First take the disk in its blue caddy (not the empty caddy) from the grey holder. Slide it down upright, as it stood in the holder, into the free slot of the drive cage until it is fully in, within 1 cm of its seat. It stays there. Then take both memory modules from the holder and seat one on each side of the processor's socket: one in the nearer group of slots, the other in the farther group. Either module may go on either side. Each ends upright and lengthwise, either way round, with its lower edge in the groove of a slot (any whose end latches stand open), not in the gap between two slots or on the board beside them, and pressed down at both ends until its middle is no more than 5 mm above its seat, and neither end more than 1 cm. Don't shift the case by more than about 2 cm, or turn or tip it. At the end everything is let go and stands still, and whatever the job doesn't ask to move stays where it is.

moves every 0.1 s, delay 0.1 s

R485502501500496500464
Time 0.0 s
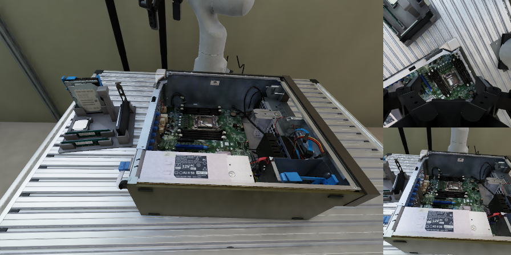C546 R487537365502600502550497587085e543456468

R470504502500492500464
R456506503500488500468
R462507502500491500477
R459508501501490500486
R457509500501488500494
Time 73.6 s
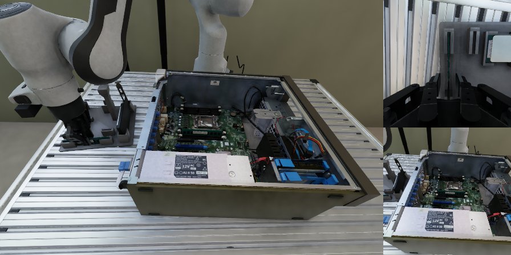C546 R425609329500600500483500599025e488471392

R502499501
R502499501
R502499502
R502499502
R501499502
R501499501
hold
R501499501500500500475
R501499501500500500475
R501499501500500500479
R501499501500500500487
hold
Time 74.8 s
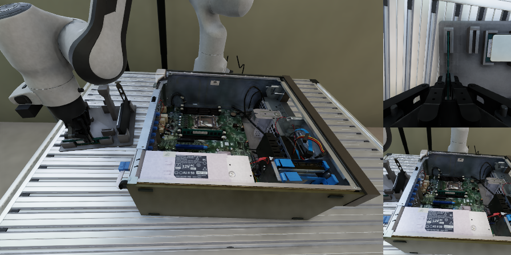C546 R425609329500600500483500599004e488471392

hold
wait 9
R499494500
R499489500
R500483500
R500479500
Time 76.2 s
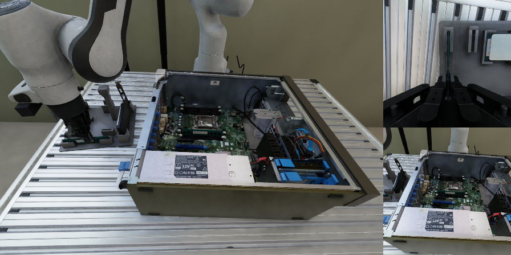C546 R426608329500600500483500599004e489470393

R500468501
R500459501
R500444502
R499432503
R499424503
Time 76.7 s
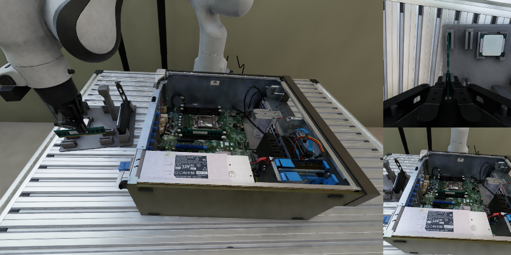C546 R426594328502600499483501599004e493464398

R498420504
R497420505502500502496
R497421505503501502496
R513434509504502502496
R528446513505504502496
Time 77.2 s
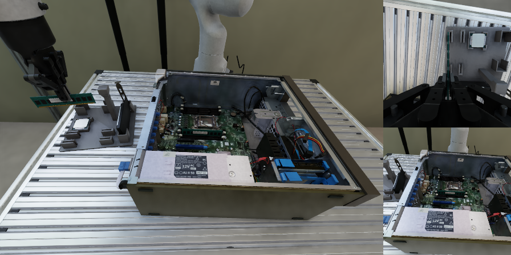C546 R428565329503600498481503598004e502455410

R540468515505504503496
R547486515505505503496
R549498517506505503496
R536502515505504502496
R534502515504504503496
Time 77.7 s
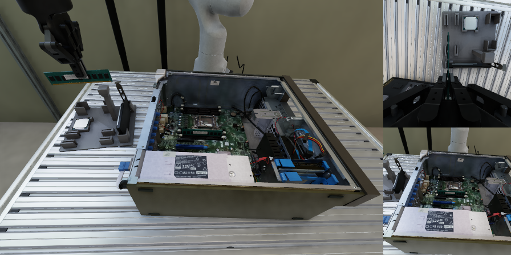C546 R443554333503600502484499599004e512450419

R534500515504504503496
R539499516504505503496
R531498513504504503496
R533498513503504503496
R535498514504504504496
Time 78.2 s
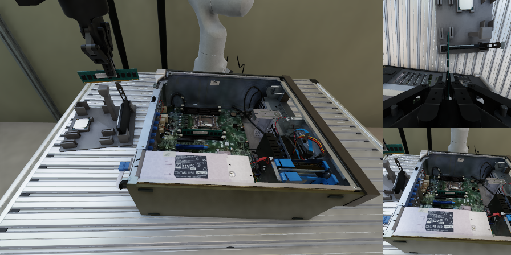C546 R457555337504600505486495599004e519448426

R539498515504505504496
R531498512503504504496
R532497512503504504496
R534497513503504503496
R539497514503505503496
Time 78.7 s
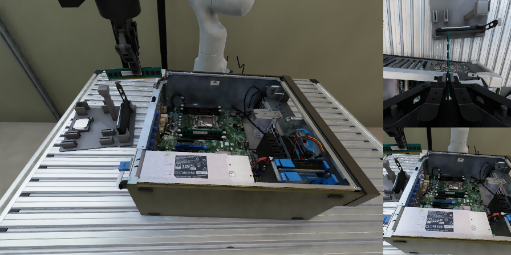C546 R472555343504600509489491599004e525447434

R531497511502504503496
R534497510502504503496
R537496511502505502496
R543497511502505502496
R534497508501505502496
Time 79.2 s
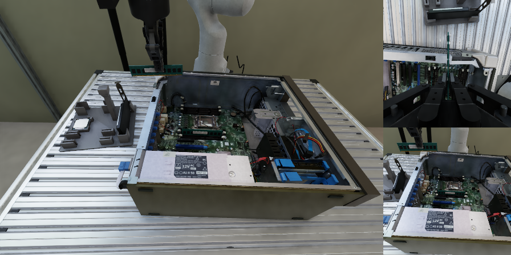C546 R486555347503599513492487599004e530447441

R536498509501505502496
R538499510502505501496
R543500511502505501496
R534500508501505501496
R534505508501505502496
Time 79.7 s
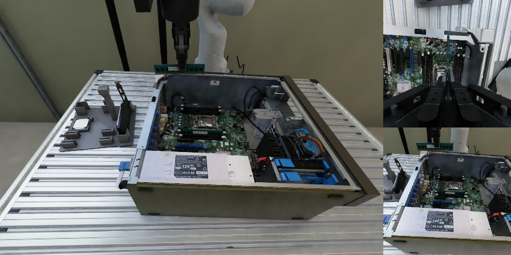C546 R499556352504599516494484599004e534448446

R534510509501505502496
R539516511501505501496
R530512508501504501496
R524520506500504502496
R518528504499504502496
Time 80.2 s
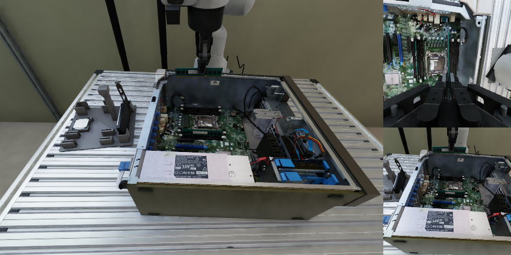C546 R512561357504598520497480598004e537449450

R518537503498504502496
R514531501498503502496
R510535499498502501496
R506539496498502501496
R504545495
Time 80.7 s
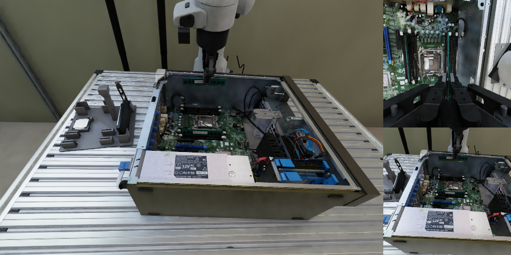C546 R515573361503598519498481598004e536449449

R504538494
R504540495
R504539495
R503538495
R503534495
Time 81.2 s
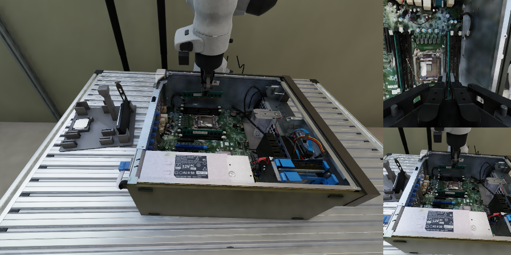C546 R516585363504598519498481598004e534448441

R503529496
R502523497
R501519497
R501515497
R500513496
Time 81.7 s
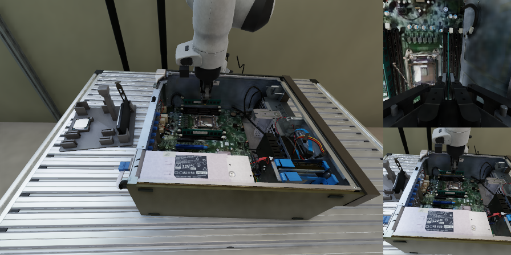C546 R516595366505598519498481598004e531447434

R500512495
R500512496
R501513498
R501514500
R501513501
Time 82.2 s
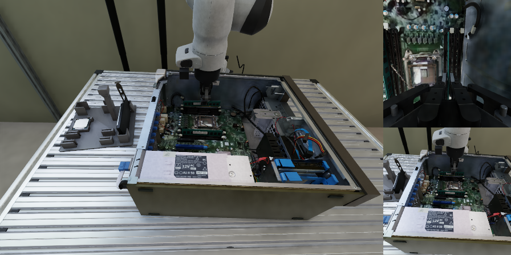C546 R516596366504598518499482598004e530447432

R501513502
R501512502
R501512502
R501512502
R501512502
R501512502
R501511503
R501507499
R501502494
R501505494
R501508493
R501510494
R501513494
R501514497
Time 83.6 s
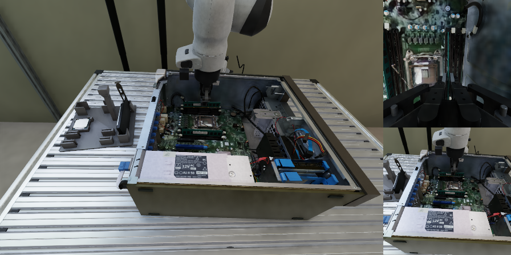C546 R516596366504598517499483599004e530447431

R501515500
R501514501
R500512501
R500510501
R500509501
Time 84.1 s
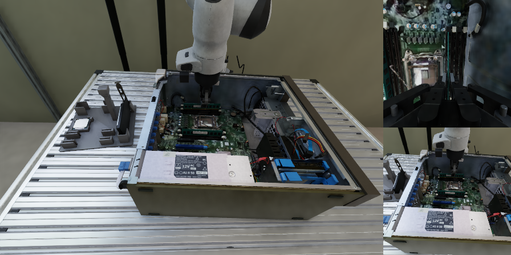C546 R516598366505598517499483599004e529448429

R500509501
R500509501
R500508501
R501506500
R500503497
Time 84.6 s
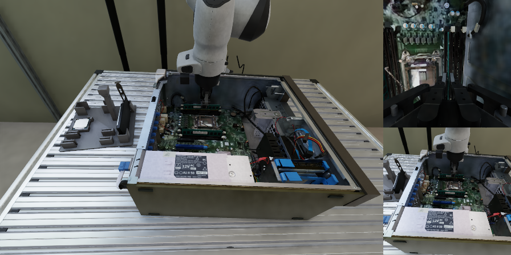C546 R517600367504598519500481598004e528448427

R500500500
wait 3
R500502499
R501503497
R501503497
R501503498
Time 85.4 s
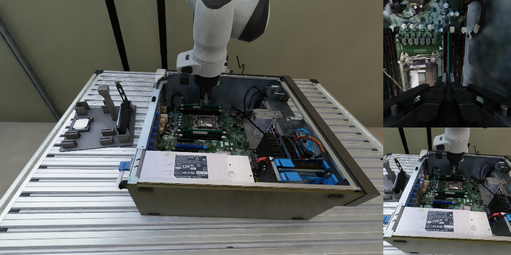C546 R516601367503598518500482598004e528448427

R501503498
R502502498
R502502498
R502501498
R502501498
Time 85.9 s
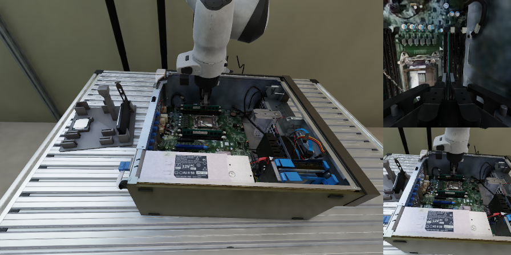C546 R516601367503598518500482598004e528448426

R502501498
R503503498
R503505498
R503504498
R503503498
R503502498
R503502498
R503502498
R503502498
R503502498
R503502498
R503502497
R502501496
R502501496
R502501496
R502501496
R502501496
R502501496
R502501496
R502501496
R502501496
R502500495
R502498494
R502498494
R502498494
R502498494
R502498494
R502498494
R502498494
R502498494
R502498494
R501497494
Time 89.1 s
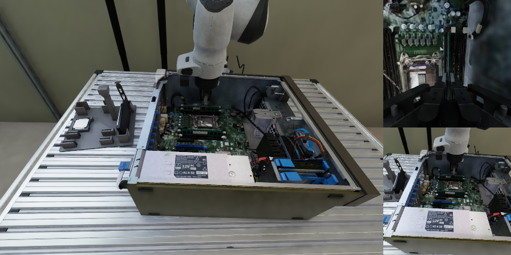C546 R516602367503598518500482598004e527448425

R500496494
R498495496
R497495498
R497495500
R497496501
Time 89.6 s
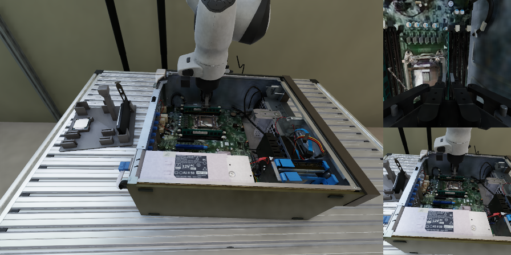C546 R517601365503598518500482598004e527448424

R497496501
R497496501
R497496501
R497496501
R497497501
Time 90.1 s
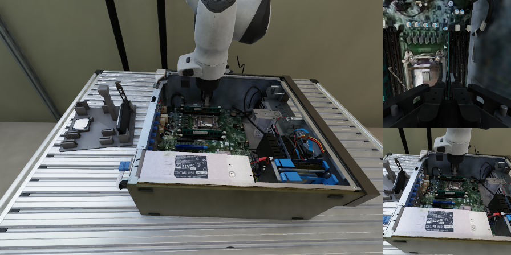C546 R517601365503598518500482598004e527448424

R497497501
R497497501
R498497501
R499498501
hold
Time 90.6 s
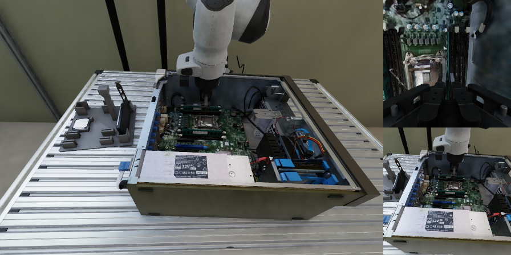C546 R516600364503598518501482598004e527448425

hold
R501501502
R501501502
R501501502
hold
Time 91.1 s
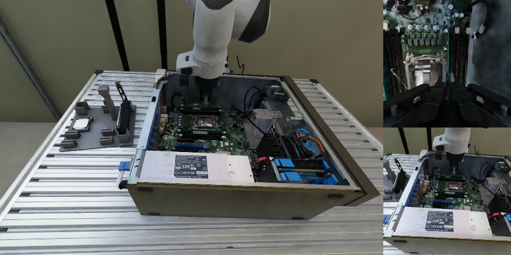C546 R516600365503598518500482598004e527448425

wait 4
R501501500
R501502501501500500496
R502502502
R502503502
R502503502
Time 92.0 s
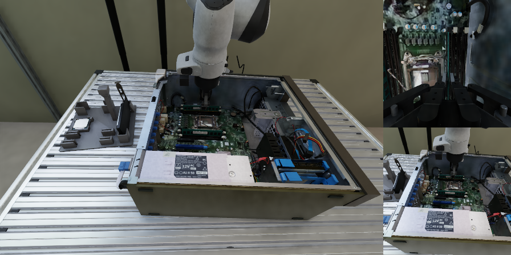C546 R516601365503598519500481598004e527448425

R501502501
R501502500
R501502499
R501502499
R501502499
R501502499
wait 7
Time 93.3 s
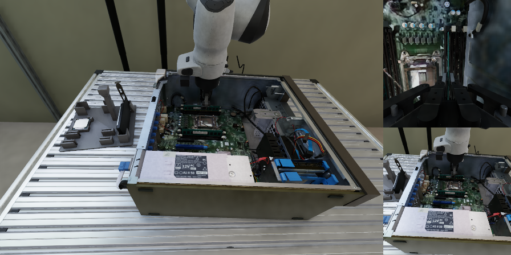C546 R517601366504598520500480598004e527448425

R500500498
R500499498
R500499498
hold
hold
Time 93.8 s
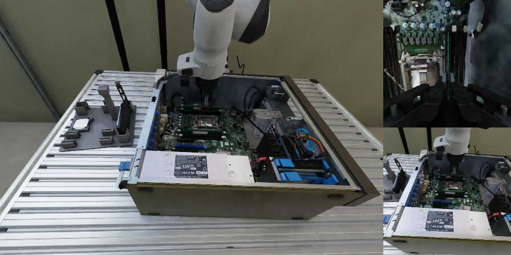C546 R517601366504598519500481598004e527448425

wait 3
R500502501
R500505502
R500504502
R499504502
R499502501
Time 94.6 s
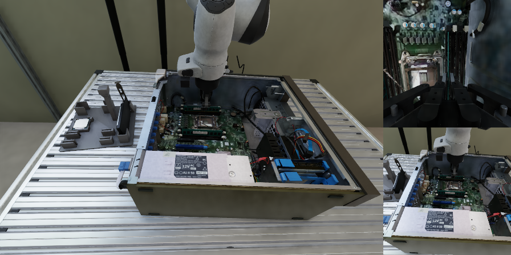C546 R517602366503598519500481598004e527448424

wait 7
R499500502
hold
hold
hold
hold
hold
hold
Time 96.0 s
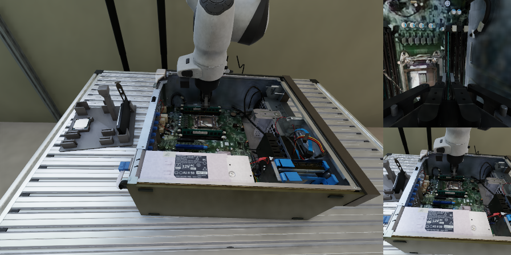C546 R517602366504598519500481598004e527448423

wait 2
R500502500
R499504500
R499504500
R500504500
R500503500
R500503500
R500502500
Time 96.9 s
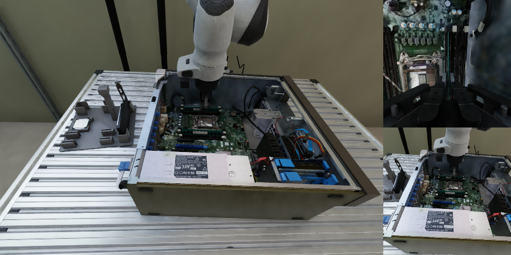C546 R517603366503598519500481598004e526448423

R500502500
R500502500
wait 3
R500502499
R499503498
R499503499
R499503499
R499502499
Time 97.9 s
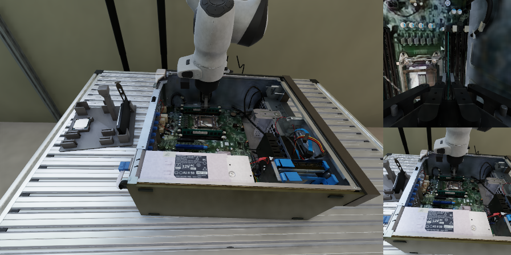C546 R517603366503598519500481598004e526448422

R499502499
R499502499
R499502499
R499502499
R499501499
R500500498500501498496
R500499498
R500499497
R500500497
R500500497
R500500497
R500500497
R500500497
R501500497
R501500497
R500500497
R500500497
R500497498
R500495498500501497496
R500495498500501497496
R500495499500500497496
R500495499
R501495499
R501495499
R501495499
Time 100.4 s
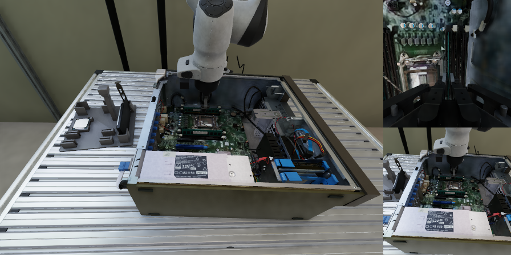C546 R517604366504598519501481598004e526448422

R501495499
R501495499
R501496500
R501497500
R501497500
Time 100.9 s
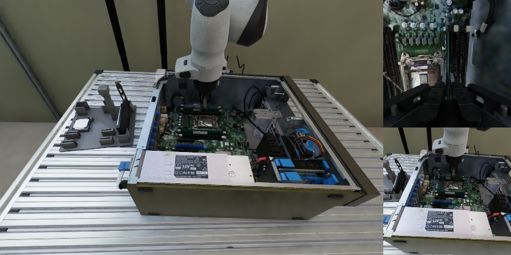C546 R516603366506598519500481598004e526448422

R501498501
hold
hold
hold
R501501502
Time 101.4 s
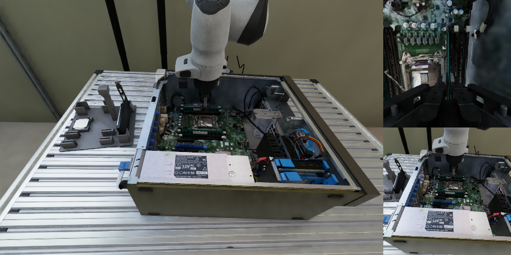C546 R516602365506598519500481598004e526448423

R501501502
R500501502
hold
hold
hold
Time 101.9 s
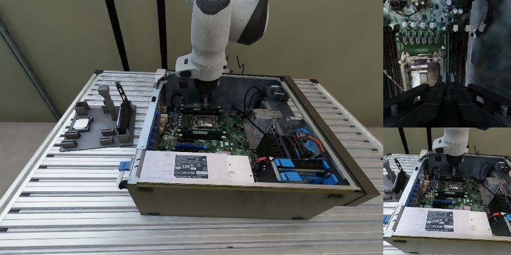C546 R517602366506598519500481598004e526448423

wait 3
R500501499
R500502500
R500504500
R500505500
R500505499
R500505498
R500504498
R500504498
R500504498
R500504498
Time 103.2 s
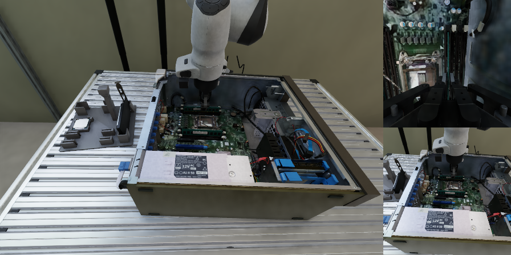C546 R517603366506598519500481598004e526448423

R500504498
R500504499
R500504499
R500503500
R500502500
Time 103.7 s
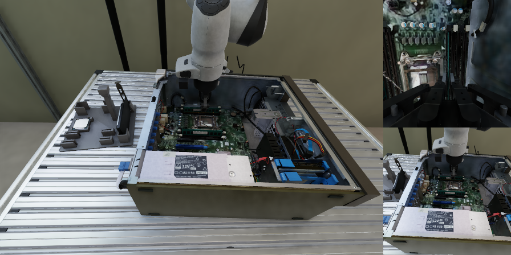C546 R517603366506598518500482598004e526448423

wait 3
R498501500
R495501500
R492501501
R489501501
R489501501
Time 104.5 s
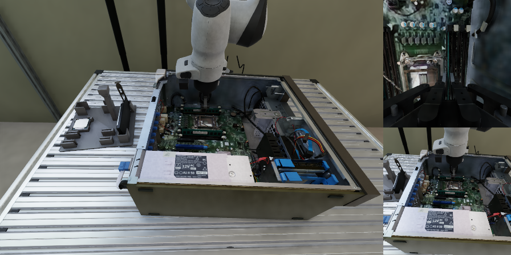C546 R517604366506598518500482598004e526448422

R490501501
R490502501
R490503502
R490506503
R490509504
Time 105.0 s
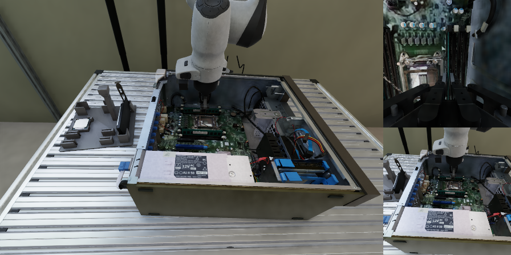C546 R516604366505598519500481598004e525448421

R490512505
R490515506
R490515506
R491515506
R492514506
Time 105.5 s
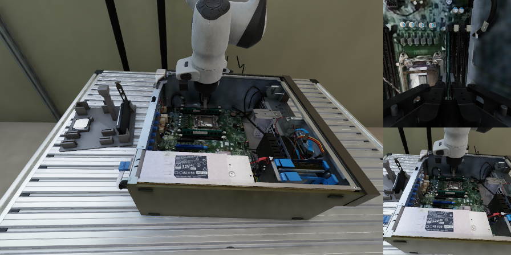C546 R517605366505598519500481598004e525449421

R495508504
R497502502
R497502502
R497502502
R497502502
R497502502
R497502502
R497502502
R497502502
R497502502
R497502502499500499514
R497502502499500499507
R497502502499500499505
R497500501
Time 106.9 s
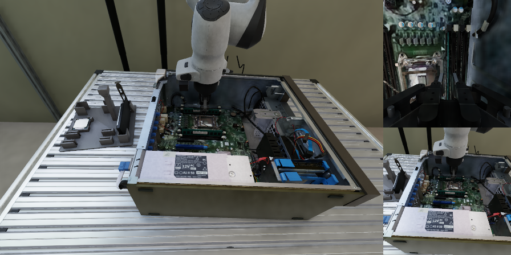C546 R516605366505598519501481598010e525449420

R497499500
R498498500
R499498500
R500498500
R500498500
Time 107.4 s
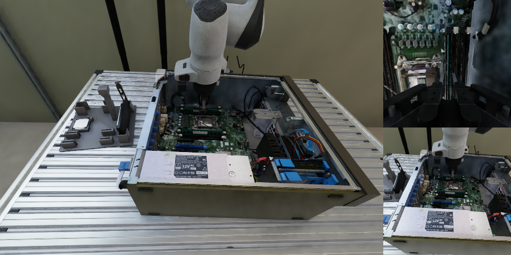C546 R516606366506598519500481598010e524449419

R500498500
R500498500
R500498500
R500498500
R500498500
R500498500
R500498500
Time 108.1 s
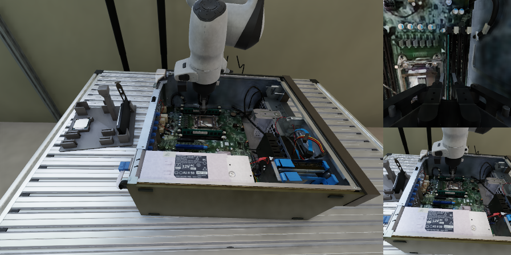C546 R516606366506598518500482598010e524449420

hold
hold
hold
hold
hold
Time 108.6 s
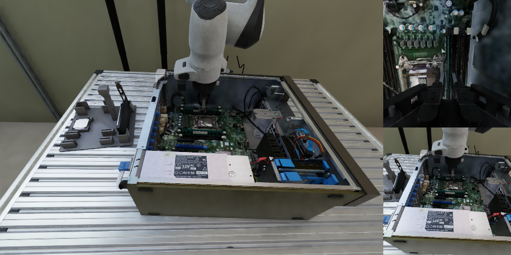C546 R516605366506598518500482598010e525449420

R501499502502500500500
R500499502504500501500
R500498503506500501500
R500498504507500501500
R499498503507500501500
R499499503507500502500
R498499502505500502500
R498500501504501502500
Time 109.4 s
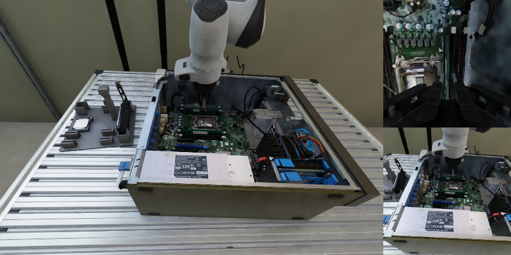C546 R516604367506597522499478597010e525449420

R499500500504501502500
R499500500504501502500
R499501499503501501500
R500501498
R500502498
